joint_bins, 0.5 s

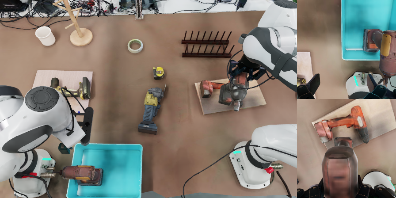R joints 0 -40 12 -152 13 102 23, 276 -433 296, -18 5 -98, -30 -95 0, 57. L joints -37 -56 -35 -153 -24 94 41, 57 261 299, 0 14 -99, -100 5 0, 88. Camera -155 -28 1072, 42 -1 -91, -4 -100 -1

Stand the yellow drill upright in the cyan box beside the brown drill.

138 114 146 122 150 125 161 47 137 121 156 113 138 144 156 255
